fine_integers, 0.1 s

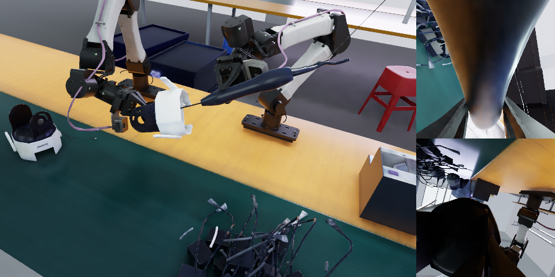R 313 -10 157, -17 94 -30, -91 -27 -32, 3. L 282 200 264, 96 15 -25, 29 -31 91, 35. Camera 881 421 580, -75 -32 -58, -44 90 7
31338,-950,15730,-17229,9978,9494,291,28176,20021,26356,16226,13214,13977,3520

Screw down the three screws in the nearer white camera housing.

31338,-950,15730,-17229,9980,9496,0,28286,19260,26324,16335,13176,14010,0
